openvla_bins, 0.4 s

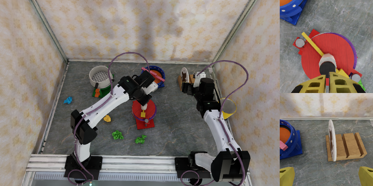R 295 -53 917, -2 -48 88, 100 0 2, 72. L 25 34 885, 26 24 94, 67 65 -35, 0. Camera 995, 2 -50 -87

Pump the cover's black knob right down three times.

128 128 128 128 128 128 201 118 152 154 114 114 136 0
